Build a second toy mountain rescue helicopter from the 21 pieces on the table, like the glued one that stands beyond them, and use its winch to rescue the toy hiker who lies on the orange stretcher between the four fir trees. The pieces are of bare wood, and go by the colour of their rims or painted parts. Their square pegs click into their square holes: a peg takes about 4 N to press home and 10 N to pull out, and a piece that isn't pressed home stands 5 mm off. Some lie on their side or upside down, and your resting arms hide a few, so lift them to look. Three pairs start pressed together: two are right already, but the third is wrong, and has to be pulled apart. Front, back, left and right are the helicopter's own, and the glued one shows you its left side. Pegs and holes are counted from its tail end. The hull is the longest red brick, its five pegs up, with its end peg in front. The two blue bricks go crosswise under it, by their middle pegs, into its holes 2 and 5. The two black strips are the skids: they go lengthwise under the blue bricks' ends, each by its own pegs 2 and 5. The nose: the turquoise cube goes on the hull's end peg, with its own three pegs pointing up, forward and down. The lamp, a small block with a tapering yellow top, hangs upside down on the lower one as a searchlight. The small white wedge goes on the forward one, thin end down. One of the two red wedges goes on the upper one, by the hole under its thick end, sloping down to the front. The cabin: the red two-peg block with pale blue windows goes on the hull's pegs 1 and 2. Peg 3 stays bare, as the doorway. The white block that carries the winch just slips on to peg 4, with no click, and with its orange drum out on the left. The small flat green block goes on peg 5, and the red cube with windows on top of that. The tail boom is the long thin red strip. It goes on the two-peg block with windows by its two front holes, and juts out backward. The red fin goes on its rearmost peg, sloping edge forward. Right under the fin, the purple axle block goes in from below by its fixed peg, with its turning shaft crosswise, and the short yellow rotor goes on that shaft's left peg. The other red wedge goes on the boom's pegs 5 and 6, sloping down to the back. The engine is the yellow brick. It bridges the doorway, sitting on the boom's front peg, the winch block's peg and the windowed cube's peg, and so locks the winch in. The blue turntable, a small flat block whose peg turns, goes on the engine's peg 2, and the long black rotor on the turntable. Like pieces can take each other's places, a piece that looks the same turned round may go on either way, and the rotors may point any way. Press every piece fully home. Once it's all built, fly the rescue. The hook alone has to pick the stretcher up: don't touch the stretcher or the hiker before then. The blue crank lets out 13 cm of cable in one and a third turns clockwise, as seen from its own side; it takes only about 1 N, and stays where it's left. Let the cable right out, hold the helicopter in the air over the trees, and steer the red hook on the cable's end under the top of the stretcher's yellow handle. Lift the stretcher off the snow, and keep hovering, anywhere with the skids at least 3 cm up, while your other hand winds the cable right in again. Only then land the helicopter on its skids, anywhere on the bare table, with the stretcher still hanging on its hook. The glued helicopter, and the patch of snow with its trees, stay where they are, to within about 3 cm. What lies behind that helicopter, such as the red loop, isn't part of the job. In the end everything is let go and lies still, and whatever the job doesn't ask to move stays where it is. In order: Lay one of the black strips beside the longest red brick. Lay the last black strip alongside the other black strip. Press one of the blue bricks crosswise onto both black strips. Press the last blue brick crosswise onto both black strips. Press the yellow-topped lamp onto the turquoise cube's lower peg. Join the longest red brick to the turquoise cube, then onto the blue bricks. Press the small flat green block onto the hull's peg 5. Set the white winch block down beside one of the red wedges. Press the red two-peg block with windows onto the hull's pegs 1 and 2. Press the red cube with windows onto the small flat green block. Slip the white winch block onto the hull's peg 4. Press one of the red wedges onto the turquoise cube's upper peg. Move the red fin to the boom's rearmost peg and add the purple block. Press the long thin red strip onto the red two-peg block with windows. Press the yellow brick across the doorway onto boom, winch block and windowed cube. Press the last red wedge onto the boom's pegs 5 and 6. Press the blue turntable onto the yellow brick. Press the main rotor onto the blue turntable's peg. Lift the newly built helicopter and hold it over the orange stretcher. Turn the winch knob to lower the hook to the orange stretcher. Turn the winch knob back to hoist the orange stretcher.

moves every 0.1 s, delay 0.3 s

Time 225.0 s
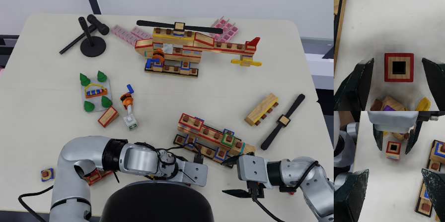C565 R536643271425565503506501600060e582604225 L518667273548587488475500403056e457622280

L500507500
L500509500
L500506500
L500506500
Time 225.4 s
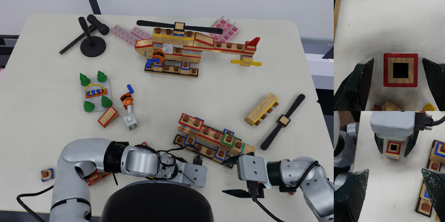C565 R536643271425565503506501600060e582604225 L518670273548587488475500403056e456623280

L500506499
L500506499
L501504499
L501502499
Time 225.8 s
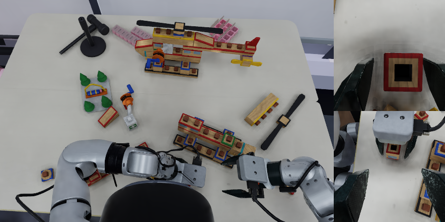C565 R536643271425565503506501600060e582604225 L518673273548587488476500403056e456624279

hold
hold
L500500499499501499460
L500500499499501499460
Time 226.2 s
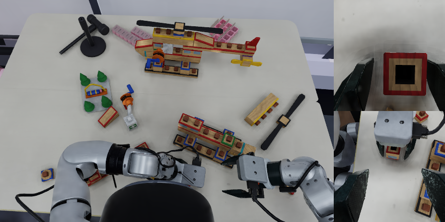C565 R536643271425565503506501600060e582604225 L518674273547587488476500403056e456625279

L500500499500501500460
L500500500500501500469
L500500500500500500469
L500500500500500500469
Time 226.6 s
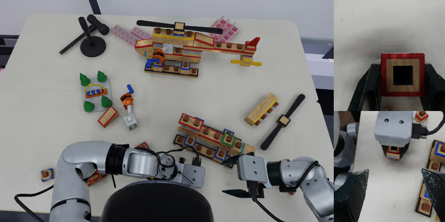C565 R536643271425565503506501600060e582604225 L518674273548587487475500403032e456625279

hold
hold
hold
hold
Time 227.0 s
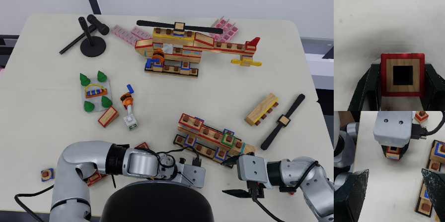C565 R536643271424565503506501600060e582604225 L518674273548587487475500403032e456625279

L500493500
L500486500
L499474502502502495490
L497466504505503490490
L495463507508505485490
L497462505509507481490
R495496503497500504491 L497463508511508480490
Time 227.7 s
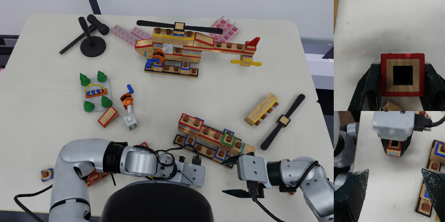C565 R536643271424565503506501600060e582604225 L517669274549587489474502403032e454622279

R490493507494500508491 L498463508512508479490
R484489511491500514494 L498464507512509479490
R481487513488501517500 L497464507512509479490
R479487514486501519500 L497463508512509479490
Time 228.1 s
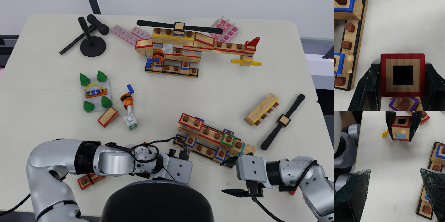C565 R535642272423564502504503600055e583603227 L514658277564577494471516406032e442617276

R480488514484502520500 L496463508512509479490
R480493510480502520500 L495464510513508479490
R482497508478500517500 L494465510513508479490
R482492511482500516500 L493468510513507480490
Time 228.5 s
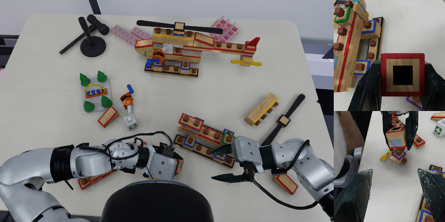C565 R527635278412547495500510599051e582601237 L512647280579561496469534411032e432614268

R482489514484500516500 L492471510513507480490
R481487515485500516500 L491474510513507480490
R480485516486499517500 L490476510513507480490
R481485515486499517500 L489476510512507481490
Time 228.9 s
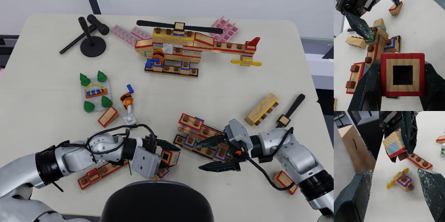C565 R520632282403523488495530595051e581614245 L510637283591541495472552419031e428614263

R481485516487500518500 L489477510512506481490
R481484516488500517500 L489478510512506481490
R482485515489500516500 L489480509511505482490
R488488512492500511500 L490484507509504487490
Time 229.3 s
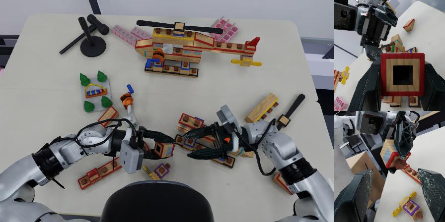C565 R512627287401499485486543589051e576622253 L507629287598520491480567429031e428617261

R490490510494500509500 L490485507507503488490
R491490508496500508500 L491485506506503488490e508512504
R491490507496499508500 L492485507506502488490e509512504
R493491506497499506500 L492486506505501490490
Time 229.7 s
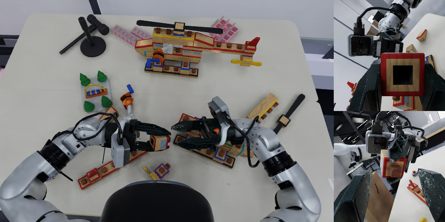C565 R507624292403479487478551583051e571628258 L504624289599504486488578438031e431622263

R496493504499499503500 L492488506504501491490
R498495502 L493488505504502491490
R499496500 L494487505504502491490
R499495500 L493488505505501491490
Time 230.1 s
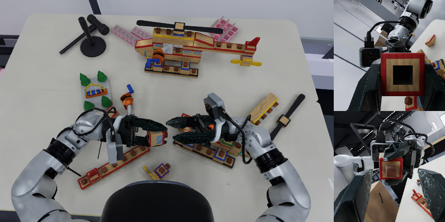C565 R504622294405470488473554580051e568630260 L503621291598493482495582443031e434625265

R499495500 L494491503503500494490
R499495500 L496493502502500496490
R499497500 L497494502
R499498499 L497495502
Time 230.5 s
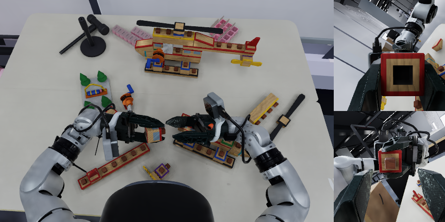C565 R504622295405470488473554579051e568630260 L501619292597486479501585447031e437627267

L498496501
L498496501
L499497500
L499497500
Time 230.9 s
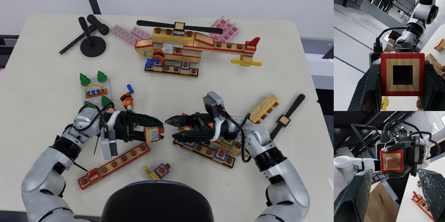C565 R504621295405470488473554580051e568629260 L501618292596485479502585448031e437627267

hold
hold
hold
R495498498500502500500
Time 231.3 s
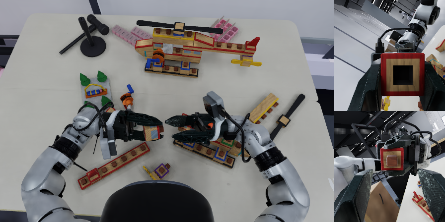C565 R504621295405470487472553580051e568629260 L501617292596484479503585448031e437627267

R489496497501503500500
R485494495501503500500
R484494495501503500500
R485495495
R486495497
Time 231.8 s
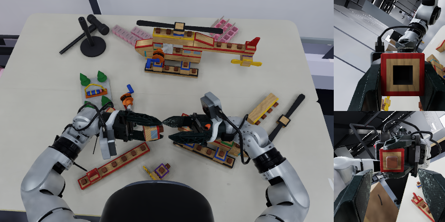C565 R501620294405471489474553581051e568630260 L501617292596483479503585448031e437627267

R491497498
R492497499
R492498498
R490498498
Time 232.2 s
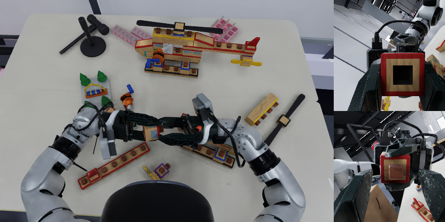C565 R496618293405471491476552582051e567631260 L501617292596483479503585448031e437627267

R493499498
R493499498
R493499498
R493499498
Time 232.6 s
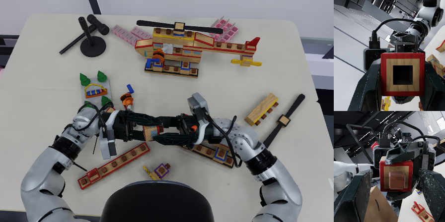C565 R493617293405471491476552582051e565632261 L501617292596483479503585448031e437627267

R495499499
R496500499
R497500499
R498501498
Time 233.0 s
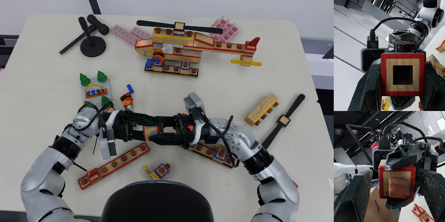C565 R491616292405471491477552582051e564632262 L501617292596483479503585448031e437627267

R499501498500499500460
R499501498500499500460
R500501499500499500462
R499501499500500500469
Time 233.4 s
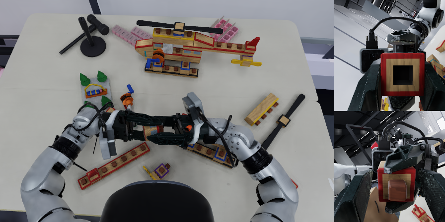C565 R491616292405471491477552582045e564632262 L501617292596483479503585448031e437627267

R499501499500500500469
R500501499500500500469
hold
hold
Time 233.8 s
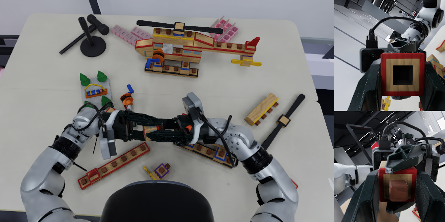C565 R491616292405471491476552582031e564632262 L501617292596484479503585448031e437627267

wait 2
L500500501500500500519
L500500501500500500519
L500500501500500500517
R500499502
R500499502
R500499502
R501499502
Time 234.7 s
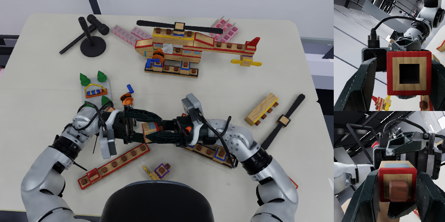C565 R491617292405471491476552582031e564632262 L501617293596483479503585448049e437627267

R500499502 L497504504
L493506509
L488509516499499500500
L485510519
